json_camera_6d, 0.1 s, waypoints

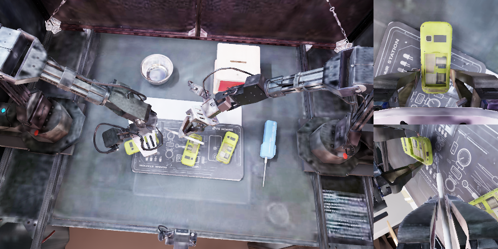R -15 31 837, -75 51 42, 54 10 84, 7. L -132 52 861, -11 35 93, -37 -88 29, 46. Camera 865, 2 -37 -93
{"right": {"position": [-0.015, 0.031, 0.837], "rotation": [-0.381, -0.857, 0.347, 0.537, 0.100, 0.838], "gripper": 0.007}, "left": {"position": [-0.132, 0.052, 0.861], "rotation": [-0.922, 0.310, -0.230, -0.369, -0.882, 0.292], "gripper": 0.046}}

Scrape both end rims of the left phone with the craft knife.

{"right": {"position": [-0.016, 0.034, 0.836], "rotation": [-0.386, -0.856, 0.343, 0.535, 0.095, 0.839], "gripper": 0.000}, "left": {"position": [-0.126, 0.049, 0.860], "rotation": [-0.988, -0.020, -0.155, -0.038, -0.932, 0.362], "gripper": 0.001}}
